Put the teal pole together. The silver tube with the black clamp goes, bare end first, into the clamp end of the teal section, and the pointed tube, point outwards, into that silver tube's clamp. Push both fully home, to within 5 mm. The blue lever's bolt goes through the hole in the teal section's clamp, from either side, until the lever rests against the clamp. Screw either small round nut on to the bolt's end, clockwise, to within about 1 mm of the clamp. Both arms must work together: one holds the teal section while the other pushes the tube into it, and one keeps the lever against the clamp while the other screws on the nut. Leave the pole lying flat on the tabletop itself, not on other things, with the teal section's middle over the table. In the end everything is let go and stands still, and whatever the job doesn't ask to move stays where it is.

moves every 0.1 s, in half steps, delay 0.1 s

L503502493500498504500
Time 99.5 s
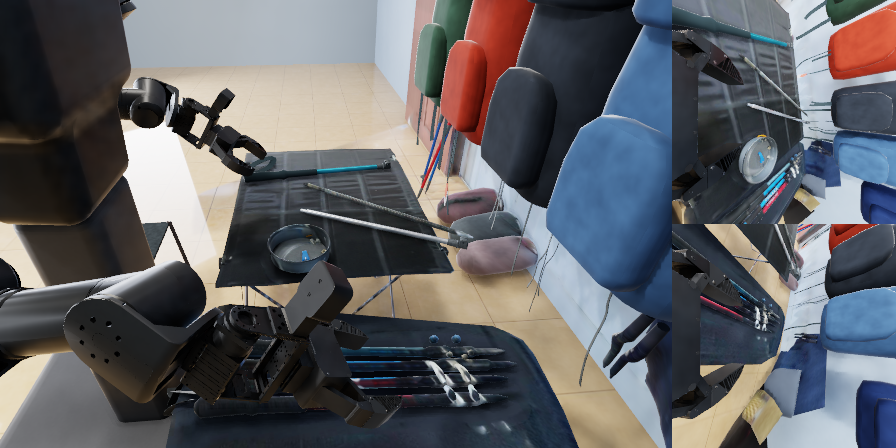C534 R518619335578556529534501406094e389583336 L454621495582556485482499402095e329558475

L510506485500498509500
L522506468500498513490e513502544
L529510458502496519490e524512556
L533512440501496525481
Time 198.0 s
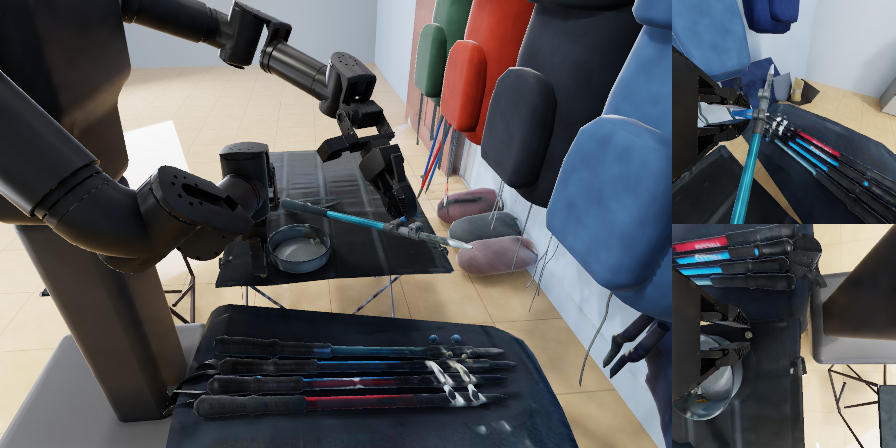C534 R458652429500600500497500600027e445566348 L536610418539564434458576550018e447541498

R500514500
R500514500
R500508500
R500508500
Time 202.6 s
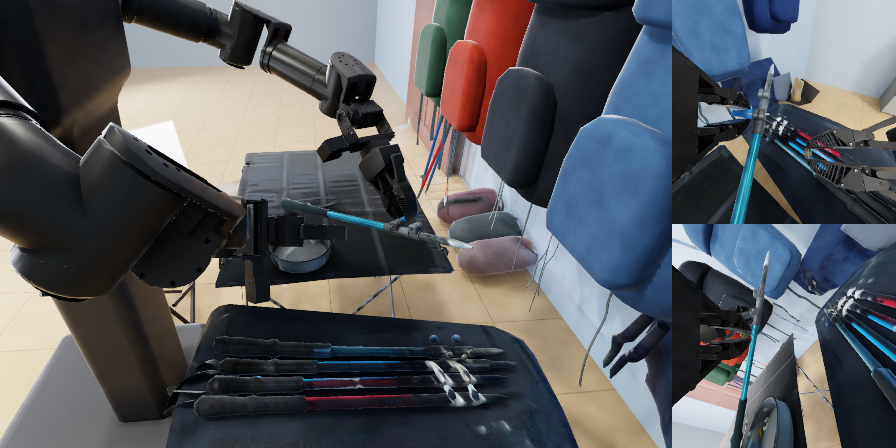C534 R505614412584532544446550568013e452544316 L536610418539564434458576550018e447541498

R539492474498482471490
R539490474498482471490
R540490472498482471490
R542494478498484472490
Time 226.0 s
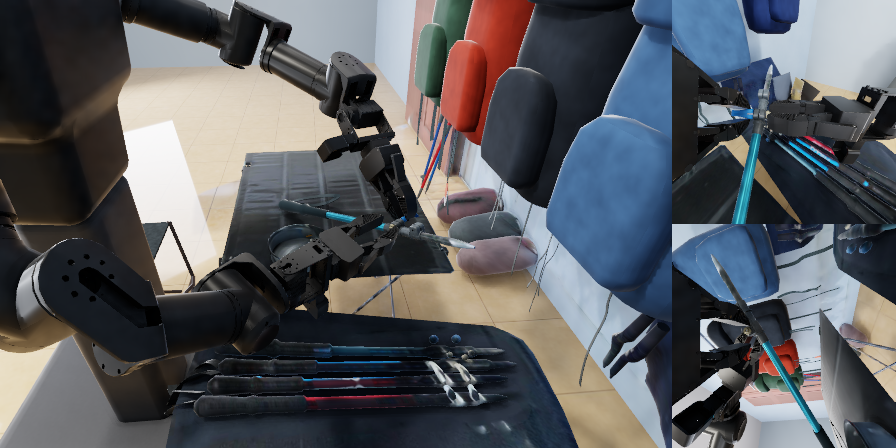C534 R526609411575498566434490575032e431568319 L537610418539564434458576550017e447541498

R505504494420502431500
R502502496420502431500
R501494498421502429500
R496496503456500462500
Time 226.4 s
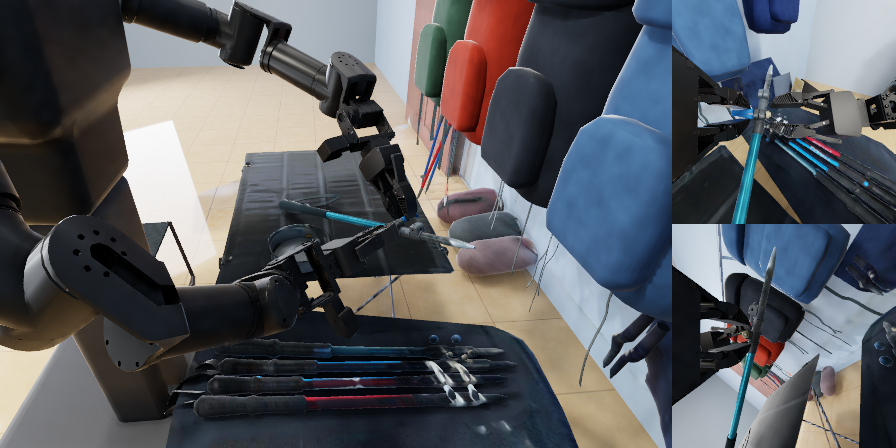C534 R527610410576498565451565558032e437562316 L537610418539564434458576550017e447541498

R496496505490498493500
R497504501
hold
hold
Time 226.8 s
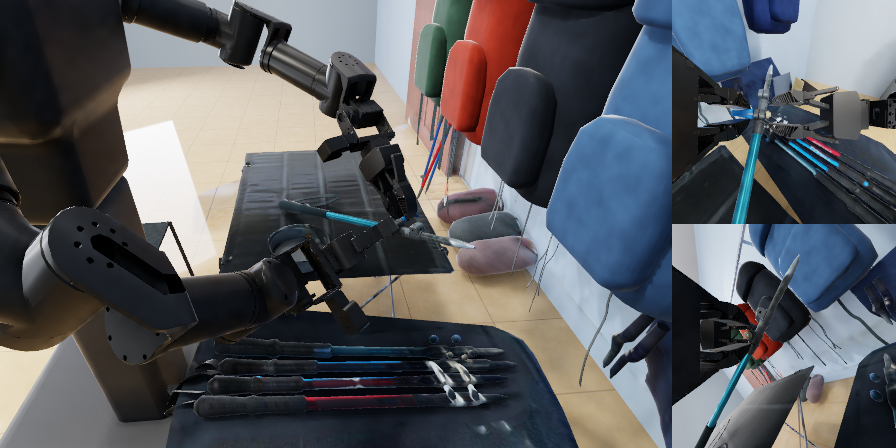C534 R526609411575499566458576549032e438560315 L537610418539564434458576550017e447541498

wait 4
R505502498500500500487
R509504500500500500487
R505502503500500500470
R500500504503500499476e513492506
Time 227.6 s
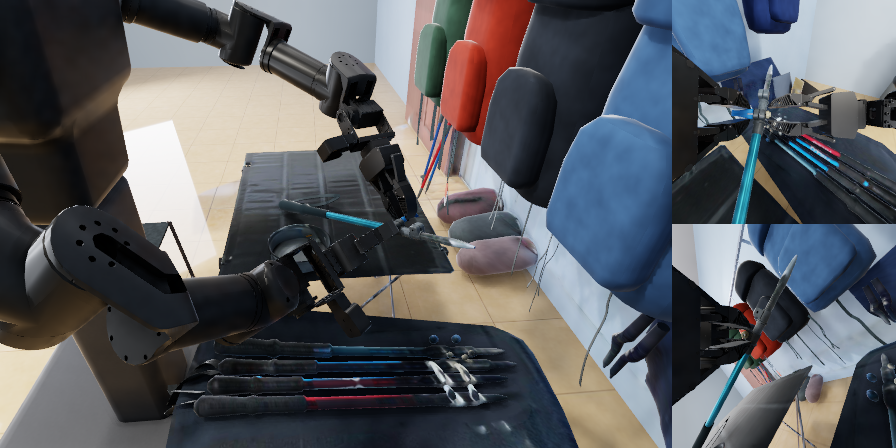C534 R527610410575499566458577549019e439560315 L537610418539564434458576550017e447541498

R501500503503500499486e512492503
R501500503500500500487
R499498502500500500487
R498498504500500500487
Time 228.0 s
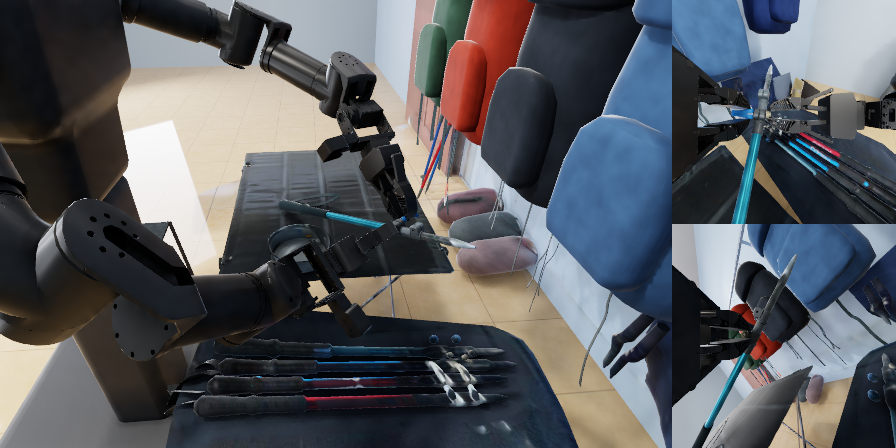C534 R528610410575498566458576550013e440559316 L537610418539564434458576550017e447541498

hold
hold
hold
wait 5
R499498502513500510490
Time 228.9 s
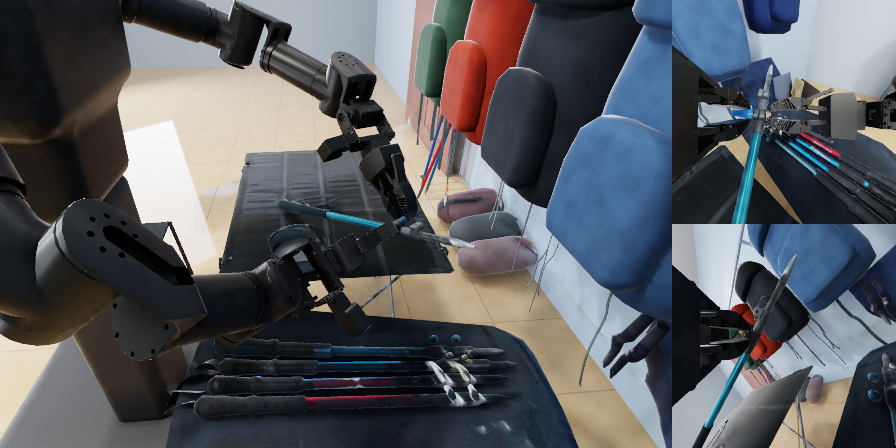C534 R527610410575498566458576550013e440559316 L537610418539564434458576550017e447540498

R499498502524498520490
R500500500536498532490
R504500502545500541490e499510515
R504500502563500554490e490520522
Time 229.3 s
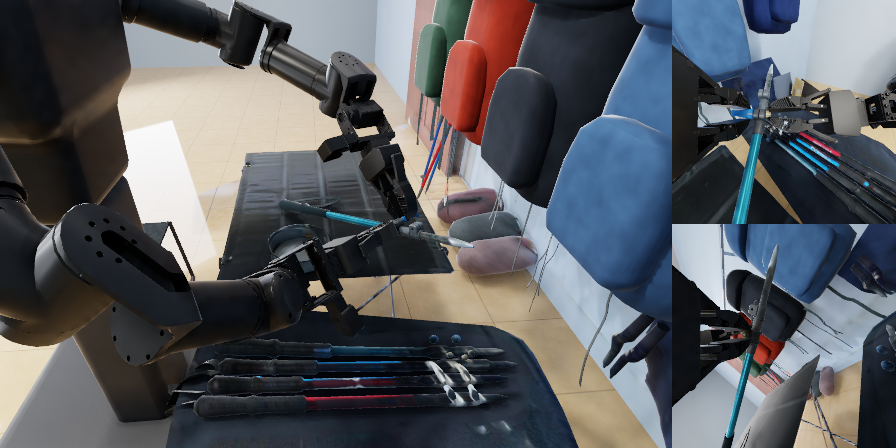C534 R527610411575499566445555563013e439561317 L537610418539564434458576550017e447540498

R502500501576498565490
R501500498580500569490 L497500496
R501500498580500569490 L497500496
R498498499581500572490 L497498496
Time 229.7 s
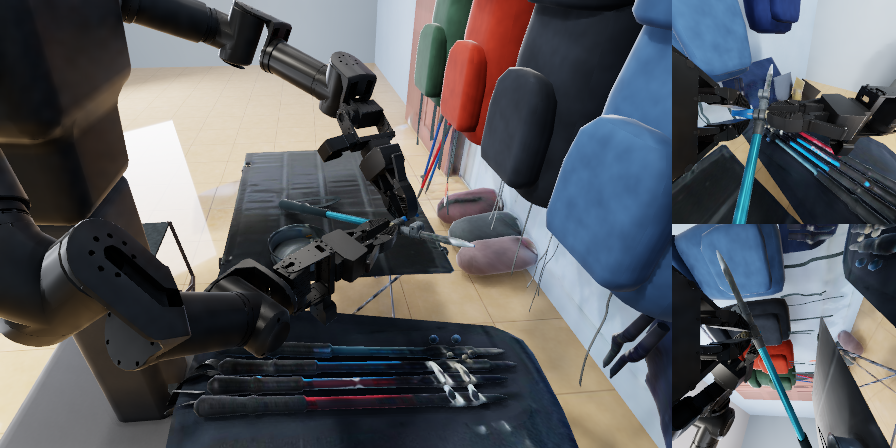C534 R528610411575499567433494574013e436565320 L537610418539564434458576550017e447540498

R498498499581500572490 L497498496
R498496499582500570490 L499498497
R497496501582500570490
R498496499580498569490
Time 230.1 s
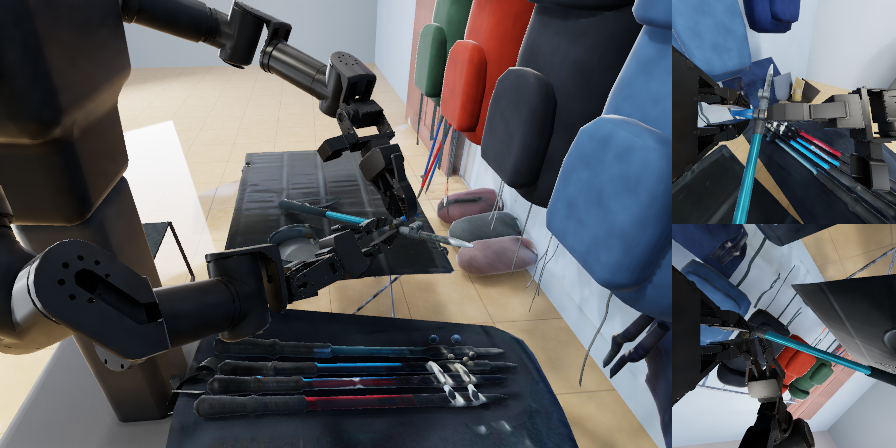C534 R528610411575498566463416541013e430569319 L537610418539565434458576550017e447540498

R499494497580498569490 L500498496
R501496498579498571490
R504498500582498570490
R505500498580500569490e484522525
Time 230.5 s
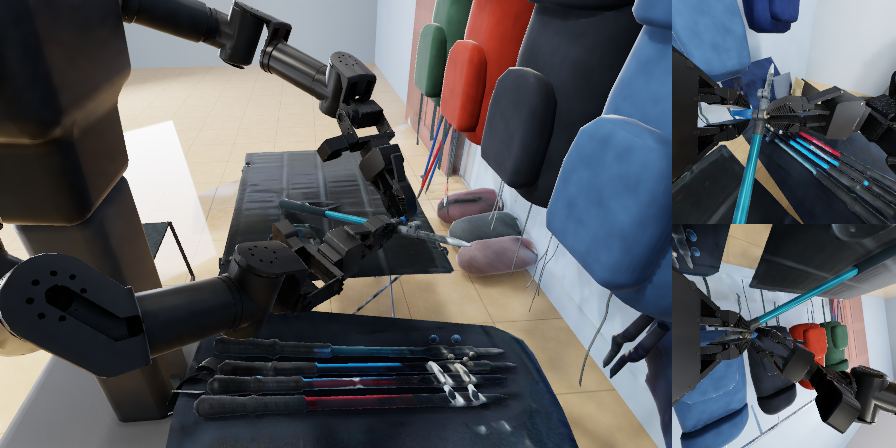C534 R527609411575499567514403482013e426570319 L537610418539565434458576550017e447540498

R505502494579500571490
R505502494581500572490
R506504496579500571490
R504504495579500571490
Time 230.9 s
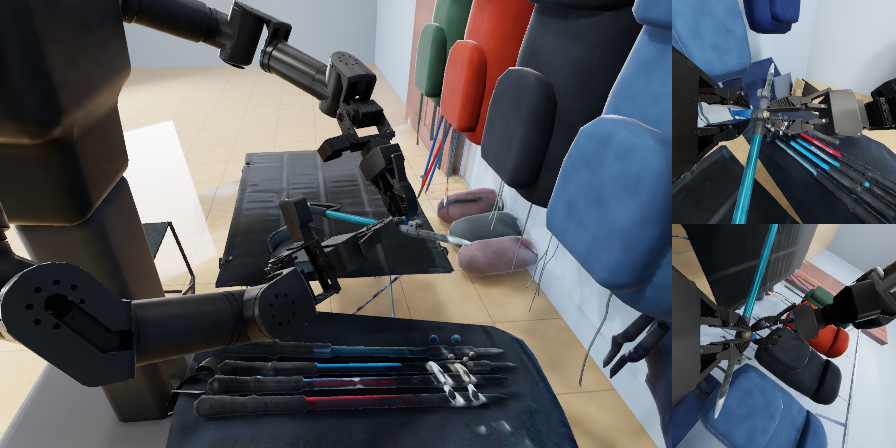C534 R527609412574498567557450435013e423574324 L537610418539564434458576550017e447540498

R501504494579500571490
R501502494579502571490e454524522 L496500498
R500502496581502572490e454520518
R499500493581500572490
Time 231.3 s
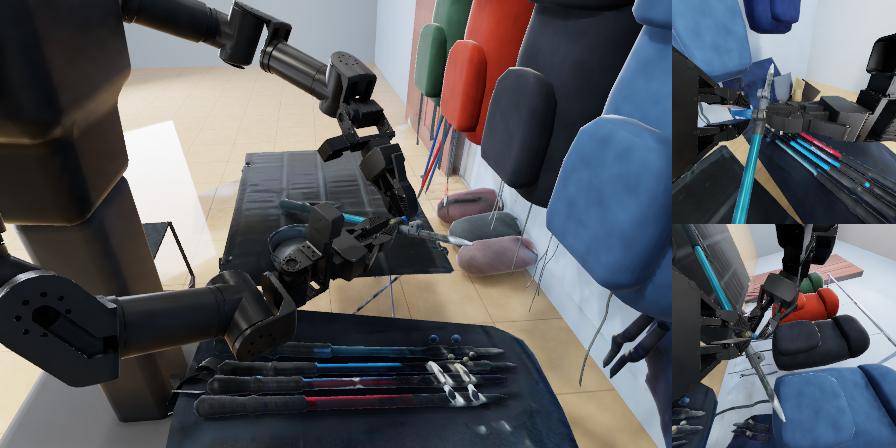C534 R527610412575499566564528429013e416579329 L537610418539564434458576550017e447540498

R498500495579498571490
R498498495580500569490
R498498495582500570490
R500498496581498572490
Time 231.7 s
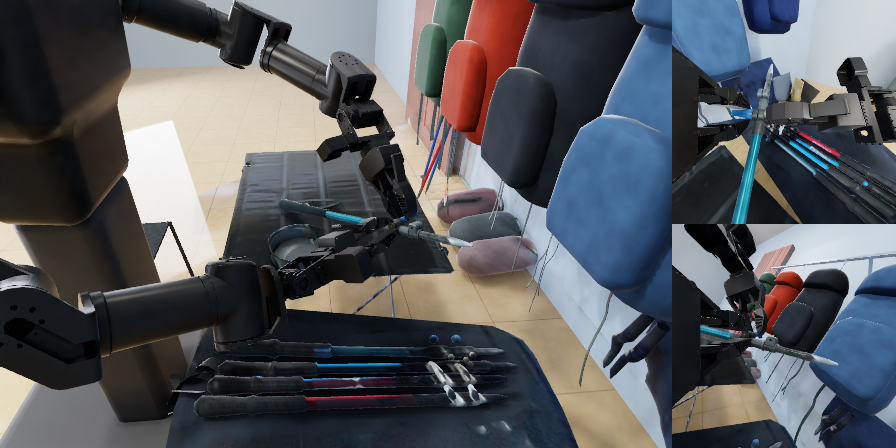C534 R527610411575498566531589467013e411580331 L536610418539564434458576550017e447540498

R503498499579498571490
R505500498580500569490 L503500504
R504500497580500569490
R500502496581500572490
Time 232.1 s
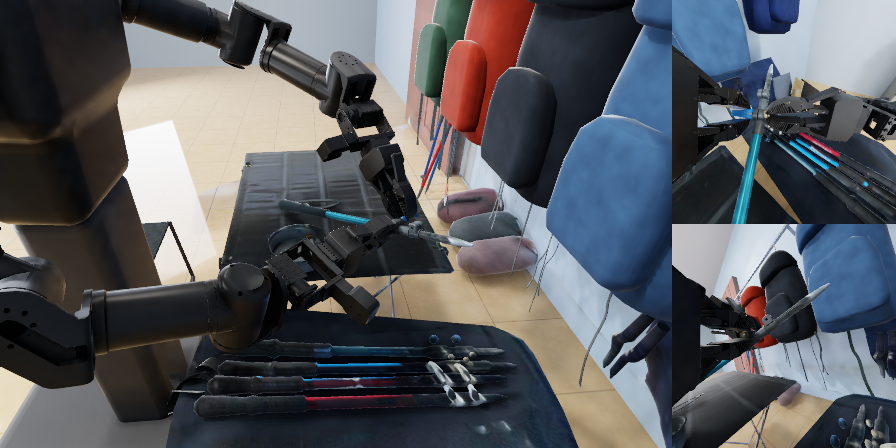C534 R527609411575498566478594527013e409582335 L536610418539564434458576550017e447540498

R500504496581500572490
R504504497581500572490
R504504500579500571490e486506533
R503504499546500539490e493502514
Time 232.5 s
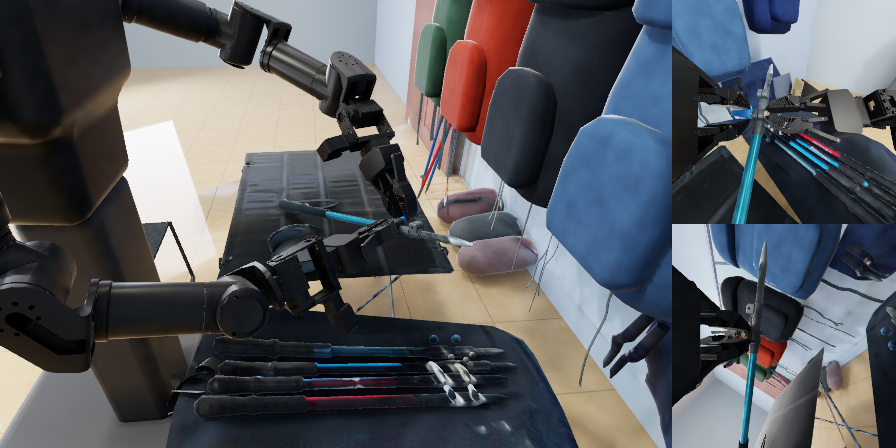C534 R527609411575498566439539569013e407584343 L537610418539564434458576550017e447540498

R500502500509500509490
hold
hold
R500500500
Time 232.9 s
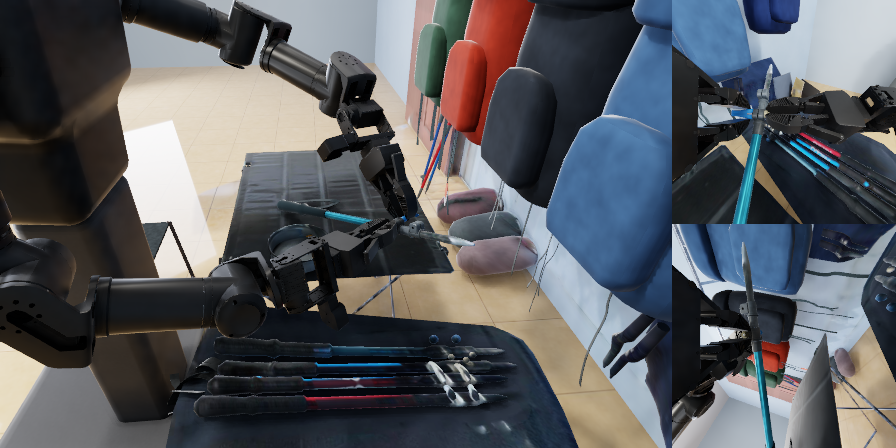C534 R527609411575498566436524573013e406584344 L537610418539564434458576550017e447540498

hold
hold
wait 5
R500500500500500500527
R500500500500500500527
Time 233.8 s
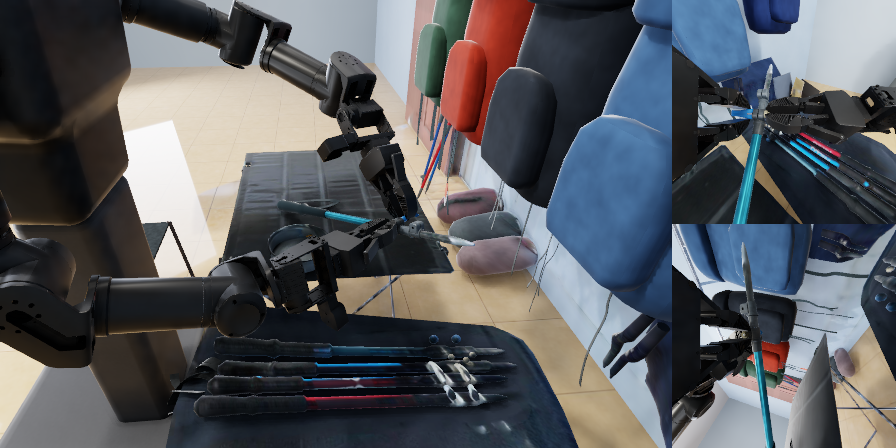C534 R527609411575499566436524573014e406584344 L537610418539564434458576550017e447540498

R500500500500500500523
R501500498500500500510 L504502502
L504502502
hold
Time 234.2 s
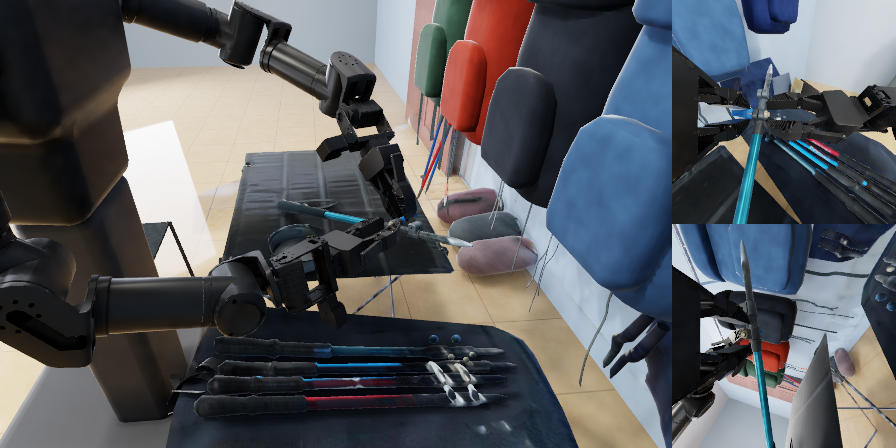C534 R527609411575499566436524573038e406584344 L536610418538564434459576550017e447540498

hold
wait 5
R491502491
R483502485
R466502473
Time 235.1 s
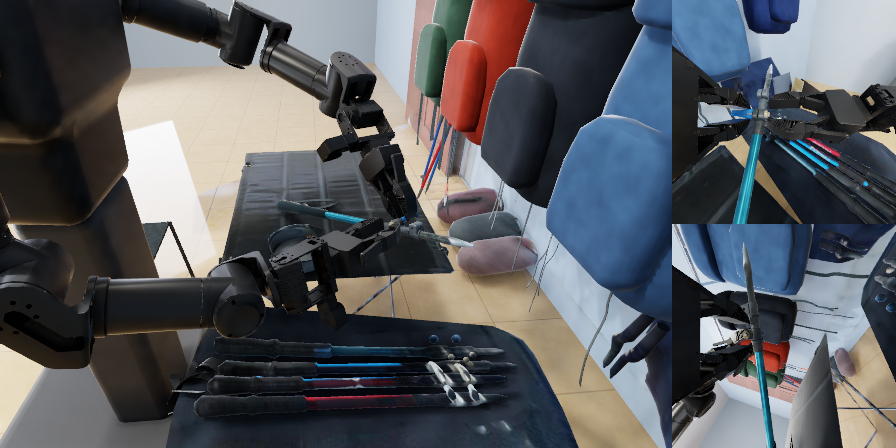C534 R527609410575498566436524573039e404584343 L536610418539564434458576550017e447541498

R455502463
R450504456 L500506509
R449502458 L498512519504498502490
R462502469 L494528535506494505490
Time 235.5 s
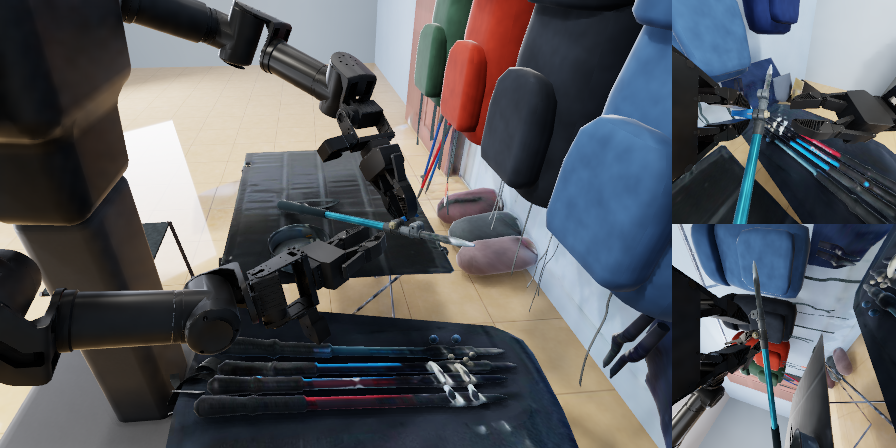C534 R518609403575498566436524573039e397584338 L537610419539564434458576550017e447541499

R473502478 L491538547508492506490
R485498490e482500505 L490548555509492509490
R493500497e490502511 L489550557511492510490
L492540545510492507490
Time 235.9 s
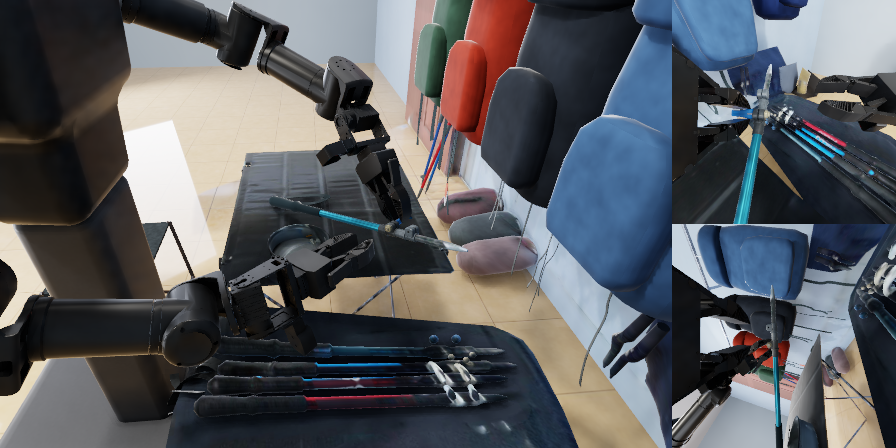C534 R513609399575499566436524573039e391583336 L535618427539570440453571552017e445542501

L492542545508492506490
L489550546509492509490
L492546545509492509490
L493546543508492506490
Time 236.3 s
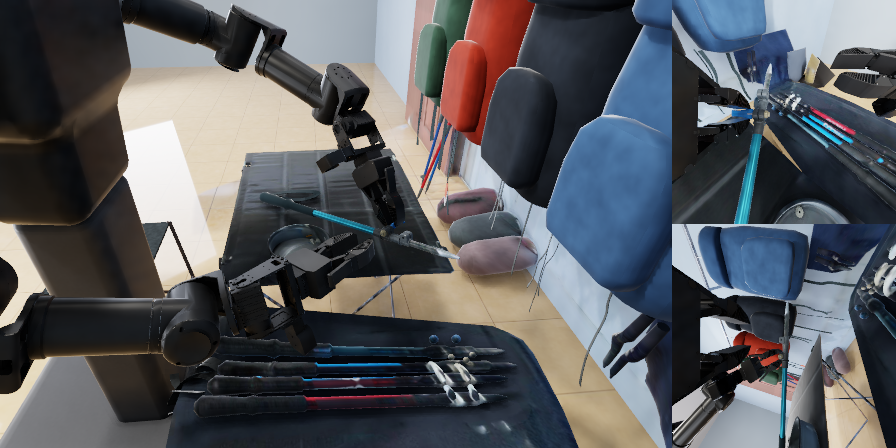C534 R514609399575499566436524573039e391583337 L534626435539575446447566553017e444543502

L492552545509492509490
L489548537509494509490
L493546530507494508490e497520488
L493548528507494508490
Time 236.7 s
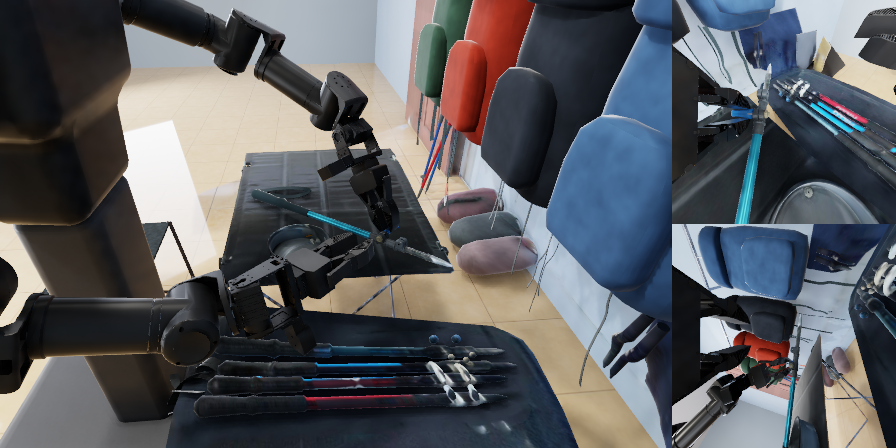C534 R513609399575499566436524573039e391583337 L533636444537580453440559554017e443545500

L492544525507494508490
L495536520508496506490
L496532514506496505490
L494530513505498504490
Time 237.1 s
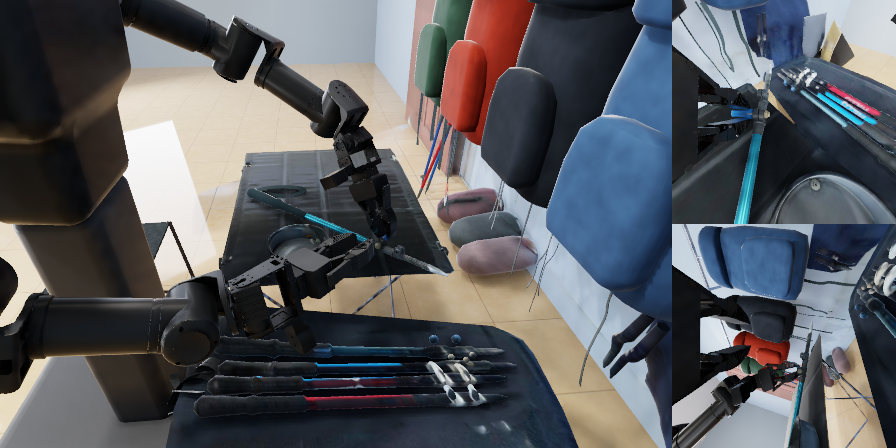C534 R513609399575499566436524573039e391583337 L532644448536584459436554554018e444548496

L495524511505498504490
L497516507
L497512505
L497514505
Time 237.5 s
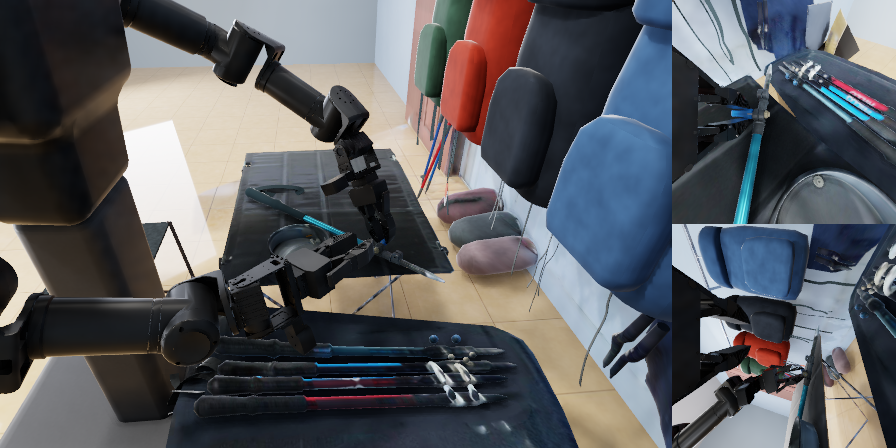C534 R513609399575499566436524573039e391583337 L532648450534585461434552555018e445549493

L497516505501498503490
L496516505
L496512503501500503490
L496510503
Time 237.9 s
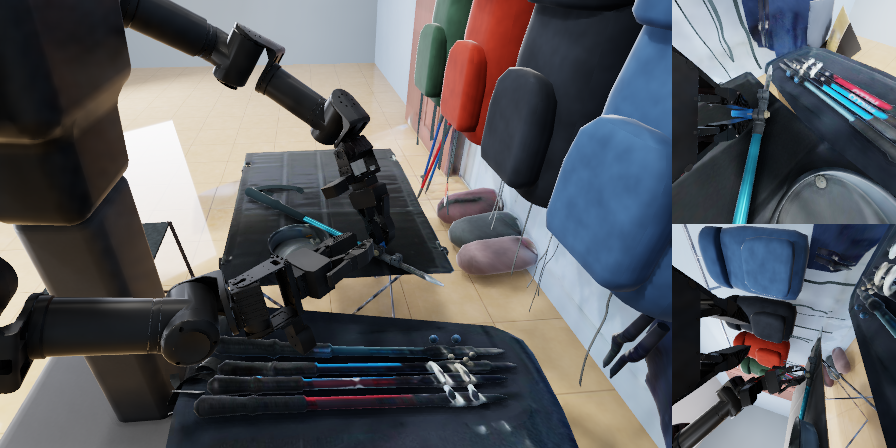C534 R513609399575498566436524573039e391583337 L532650450534586461433551554018e445550491

L499508502
L498506504
L496504503
L496502503
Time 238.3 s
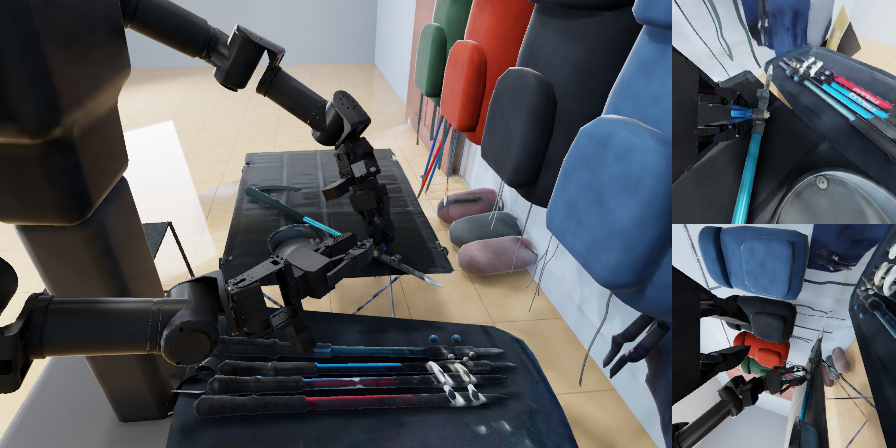C534 R513609399575498566436524573039e391583337 L532651450534586461433551554018e446551488

L496502503
L497502505
L497502505
L498502504
L498502504
L498502504
L498502504
